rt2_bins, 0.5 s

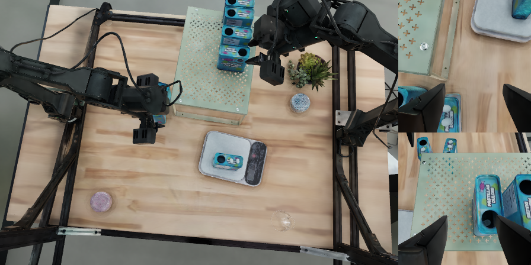R 127 -88 301, 4 63 -78, 100 -7 -1, 43. L -21 138 169, 4 -49 -87, -100 -6 -1, 53. Camera -238 21 1010, 21 1 -98, 8 -100 1

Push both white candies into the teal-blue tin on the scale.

0 128 128 128 128 128 128 123 142 178 104 128 128 135 83
